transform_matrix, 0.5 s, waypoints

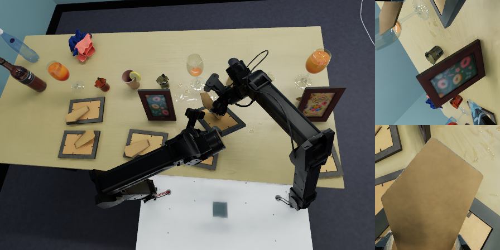R 336 25 165, -5 65 -76, 84 -39 -39, 50. L 242 120 246, 75 22 -63, -66 36 -66, 86. Camera -14 11 943, 33 14 -93, 5 -99 -13
right matrix: 0.546 0.836 -0.049 0.336 0.656 -0.390 0.646 0.025 0.521 -0.385 -0.762 0.165; gripper: 0.050
left matrix: -0.086 -0.661 0.745 0.242 -0.908 0.360 0.215 0.120 -0.411 -0.658 -0.631 0.246; gripper: 0.086

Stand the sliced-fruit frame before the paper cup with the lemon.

right matrix: 0.818 0.568 0.089 0.365 0.375 -0.645 0.666 0.059 0.435 -0.511 -0.741 0.186; gripper: 0.008
left matrix: -0.067 -0.625 0.778 0.246 -0.895 0.381 0.230 0.113 -0.440 -0.681 -0.585 0.239
